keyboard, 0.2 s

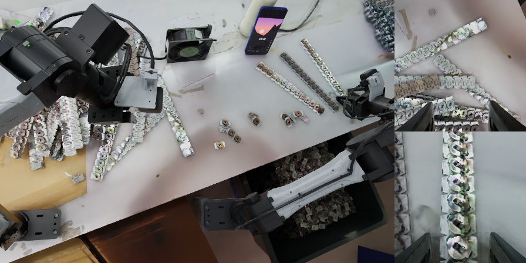R 597 741 292, -36 75 55, 84 0 55, 48. L -48 549 161, 44 90 -2, -2 -1 -100, 46. Camera 756, 15 97 21, 99 -16 0

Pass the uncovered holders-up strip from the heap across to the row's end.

R> r3 L> x1
